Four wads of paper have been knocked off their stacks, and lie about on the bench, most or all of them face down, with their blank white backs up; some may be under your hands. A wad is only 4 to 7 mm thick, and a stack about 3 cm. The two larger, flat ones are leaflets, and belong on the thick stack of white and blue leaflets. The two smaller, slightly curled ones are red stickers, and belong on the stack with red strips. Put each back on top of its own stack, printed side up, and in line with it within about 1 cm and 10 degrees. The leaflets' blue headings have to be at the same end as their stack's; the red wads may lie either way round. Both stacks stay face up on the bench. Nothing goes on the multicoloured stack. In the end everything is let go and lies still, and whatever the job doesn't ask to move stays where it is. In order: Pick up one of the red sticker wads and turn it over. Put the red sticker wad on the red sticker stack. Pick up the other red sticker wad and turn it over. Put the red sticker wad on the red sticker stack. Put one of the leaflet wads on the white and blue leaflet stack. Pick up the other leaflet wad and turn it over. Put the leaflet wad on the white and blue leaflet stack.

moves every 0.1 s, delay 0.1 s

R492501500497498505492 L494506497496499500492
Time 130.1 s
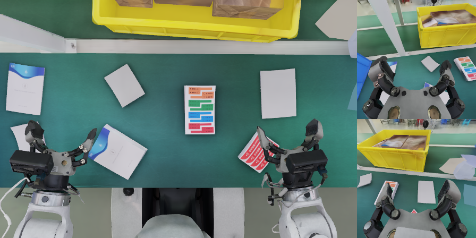C598 R557667229488528595599501512122e582643090 L433665229512533594599501487120e420639089

R483502500493496509492 L488511494491498500492
R476501501491495511487 L482513491488498500487
R472500501490494513490 L479514490487498500491
R471500501488493513486 L477515490487497501487
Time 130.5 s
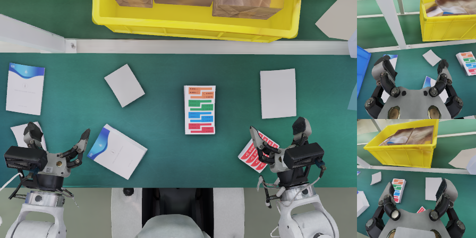C598 R550669228478537590597516517110e582645093 L428671226510546588599498490108e418639089

R472500501487493512491 L478514490487497501491
R472499501487493511495 L478512491487497500495
R472499501487493511500 L477511491487497500500
R472499502487493511500 L476511491487497500500
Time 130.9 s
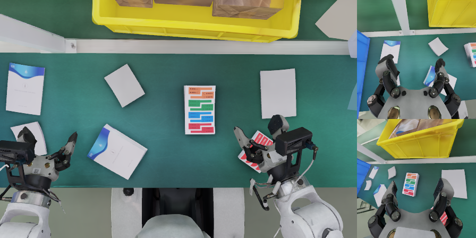C598 R538671227462550578591537520100e582651101 L419678220508563577600495494098e415639090

R472500502486493510500 L476512491487497501500
R472500503486494509500 L475513491486497501500
R472500503486494509500 L476513491486497500500
R471500502485494510500 L475512492487497500500
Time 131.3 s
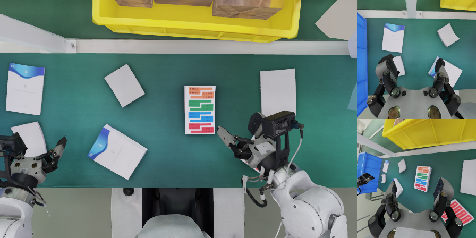C598 R527672227448560561583554518100e581657114 L411684215506578562600493499098e410640094

R472500502485494510500 L476513491487497501500
R472500502484494509500 L476514491486497501500
R472501502484494508500 L477515491486497500500
R471500502484494509500e507501539 L477515492487497500500
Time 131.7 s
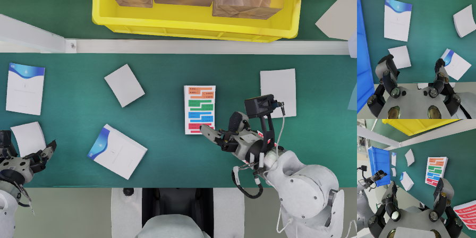C598 R516674226436565540574567509100e579661129 L402691210504589544600493504098e403641101

R471501502484495509500e510498538 L478516492486497500500e470490518
R476503502484495506500 L479516492486496500500e465485520
R475502500483495507500 L480518491485497501500
R475501501483495508500 L484518492485498500500
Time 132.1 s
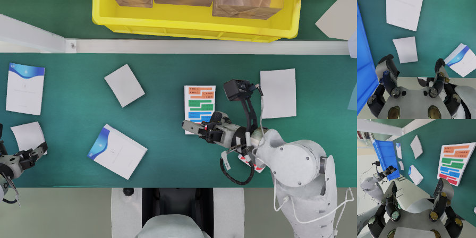C598 R504675226426565518565576496100e579661143 L394698205504597525599493511098e392638108

R477501501483495508500e502494531 L486516495486498500500e474486526
R480501501483496508500e507492530 L488515496486497500500e472482528
R485503501484496506500 L488515495486498501500
R490502501490498503500 L494510498492499501500
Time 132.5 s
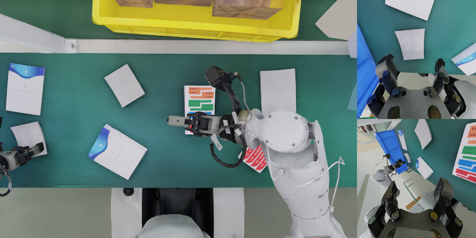C598 R495676225418558497557580479100e577659155 L389705202504600504599495516098e383634118

R490500500490498504500 L497508500492498500500e486488520
R489500499488497506500e505493517 L497509498490498500500e483484525
R491501500489498505500e509491517 L493508499492499501500
R496504500490498502500 L497507499491499500500
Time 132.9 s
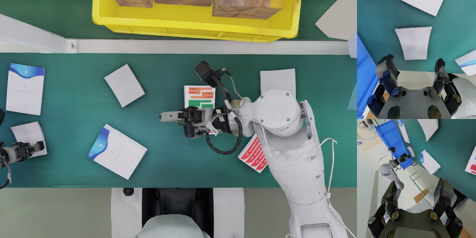C598 R491675225415550486552579468100e576658161 L387708201505600492598497519098e378630127

R494502500488498504500 L498507499490498500500e492490526
R492500500488498505500 L497506501491498500500e489485527
R492500500489498505500e503492515 L495506500491499501500
R492500500489498504500e505491515 L497506500491499501500
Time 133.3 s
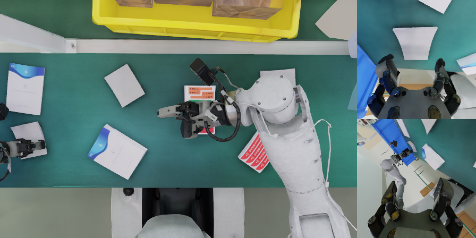C598 R488676224412541476548576456100e575656166 L387711200506597478598498522098e375627136

R499504500494499500500 L499503501495499500500
L497500502
hold
hold
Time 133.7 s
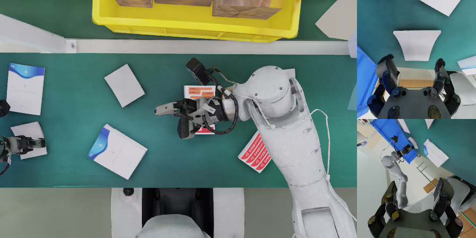C598 R487676224412538472547573451100e576654169 L387712200507596473597500523098e375625142

hold
L502505499
L504509500
L505511500500501500500
L503509500e496492507
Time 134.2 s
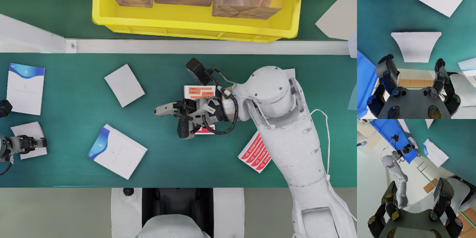C598 R487676224412538472547573451100e576654169 L387714200506596473597500522098e375626142

L501508500e494488508
L496507500
L499507500
L501505500
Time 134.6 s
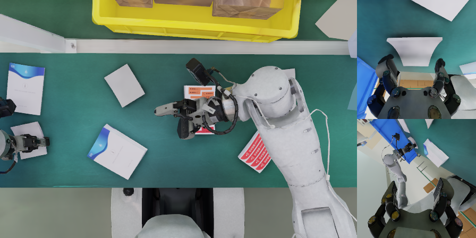C598 R487676224412538472547573451100e576654169 L387717200506596473598500522098e374624144

L501503500500500500489e496491506
L501502500500500500489e495488507
L496501500500500501460
L499501500500500501462
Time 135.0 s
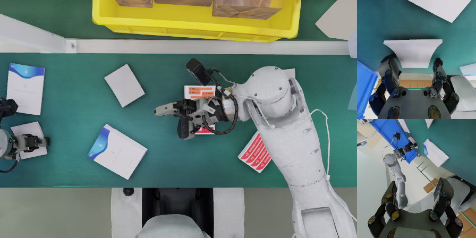C598 R487676224412538472547573451100e576654169 L388719200506596473598500522082e373622146

L501501500500500500475
L502501500500501500476e499496502
L502501500500501500476e499496502
L502501500500500500476
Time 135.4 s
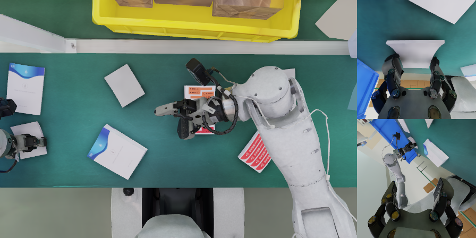C598 R487676224412538472547573451100e576654169 L387719200506596473598500522074e373621147

L502501500
L502501500
L502501500
L502501500
R499500499 L504493500502502499490
R499500497499501501500 L506484500504503499490
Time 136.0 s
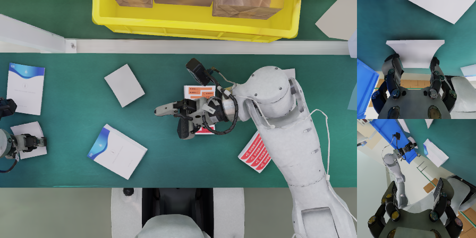C598 R487676224412538472547573451100e577654169 L388718200506596473598500521074e372620146

R498500495498502501500 L513478501508507498490
R499500494498503501500e512498495 L520476502512511497490
R499500493498503501500e515497496 L525480501513513497490
R501503491 L525484500513513497490
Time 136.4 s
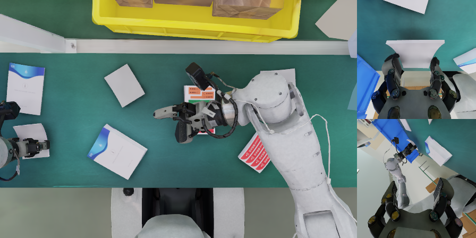C598 R486676222410535473544573448100e578654167 L394710202506599486599495510074e368612142

R500501491498501501500 L526488499512513497490e492474494
R499500491498502501500 L525489499512513497490
R500501493498503501500e510499492 L526490499512513497490
R500499493498503501500e512498494 L527491498512513497490
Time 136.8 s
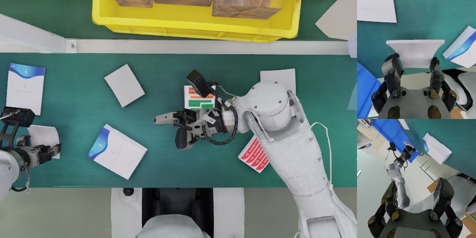C598 R486676218409534474542571444100e581655164 L405705204510599504599491490074e365602140

R501502492498502500500 L528492498512513497490
R500501492 L528492498512512497490
R500501493498502501500 L528493498513512497490
R500499494498503501500 L528493498512513497490
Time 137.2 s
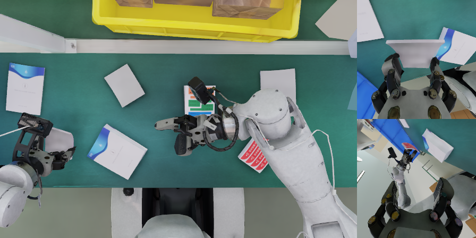C598 R486677215409532475540570441100e584655161 L416701206516596522595491471074e364597139

R500500494498503501500e507499492 L528494497511513497490
R501500495498503501500e509498494 L528494499513512496490
R501502494 L528494498512512496490
R499500493498502500500 L528495497512513497490
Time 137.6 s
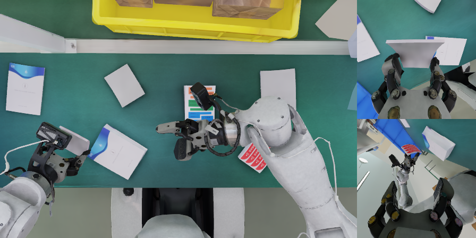C598 R487676212407530478537569438100e586655157 L428698208525590536588495452074e364596138

R499500494498502501500 L529494499512512497490
R499500495498502501500 L530495498511512496490
R499500496498503501500 L530494500512512496490
R498499496498503501500e507498495 L529495499512512496490
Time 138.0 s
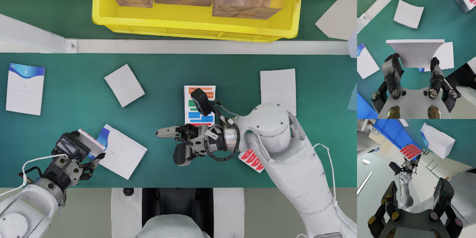C598 R486677210407529479535567435100e587656154 L439695209536581547577503437074e365599137

R497499496498503501500e509496498 L529494499513512496490
R499501496499502500500 L527495500512511496490
R498500496499502501500 L528495500512511496490
R498500496498502501500 L527494501513512497490e506522491
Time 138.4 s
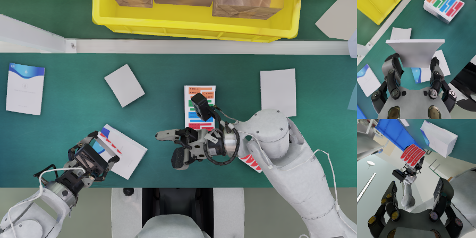C598 R485677208405527482532565431100e589655152 L452692210549569554565513425074e366605135

R498499498498502501500 L526494501513512497490e506521492
R497499498498502501500e506497499 L524494502512511496490
R497499499498503501500e508496501 L523495501512511496490
R498501498499502500500 L521494502513511496490
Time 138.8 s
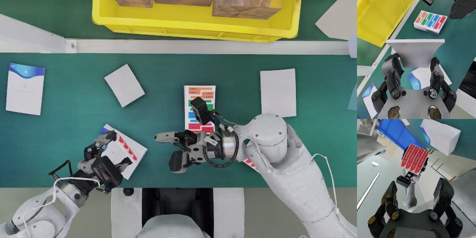C598 R484676206405525484529563428100e590656150 L463688210562555556551526418074e368613133

R497500498499502501500 L519495502513512497490
R497500499498502501500 L517496502512511497490
R498498501e506496503 L510498502507506498490
R498498501499502501500e508495505 L508498502507506498490
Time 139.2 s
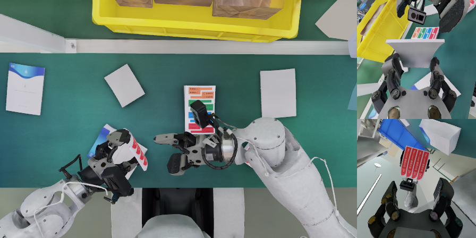C598 R484677205404524486527562426100e590655149 L471686211572544554540538416074e371618133

R499501500 L510496501510508498490
R498501499499501500500 L507498502508507498490
L507498501507507498490
R498499500499502501500e506496503 L507498502509507498490
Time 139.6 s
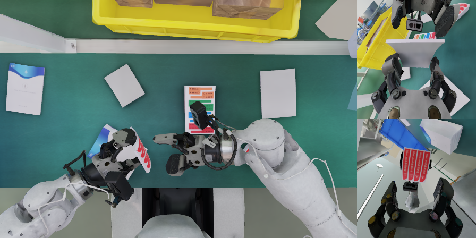C598 R483677205404523487525560424100e593654150 L475684211579535550531547418074e372622134

R498498501e507495504 L507498501509507498490
R499501500499501500500 L506498502508507498490
R498500501 L506497502508507498490
L503499502505504499490
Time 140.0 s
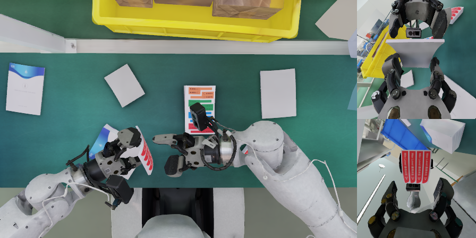C598 R482677205403522488523559423100e594653150 L478683211585527545524557421074e374625136

Re503497503
Re503497503
hold
hold
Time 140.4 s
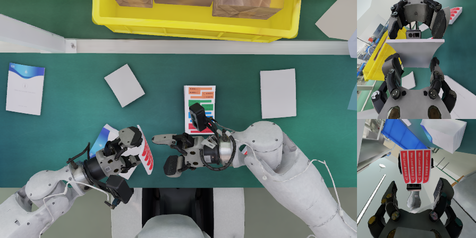C598 R482677205403522489522559423100e594653151 L478683211586525544522559422074e374626136

hold
hold
R493498499
R486498496500500501500
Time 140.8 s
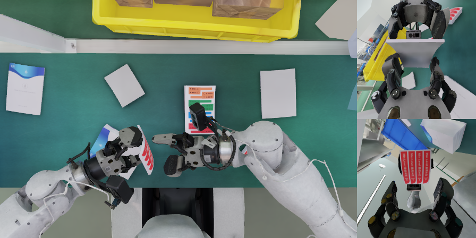C598 R482677205403522489522559423100e594653151 L478683211586525544522559422074e374626136

R483496494
R485499495
R491499497500499501488e502497507
R497500498500499501488e506494508
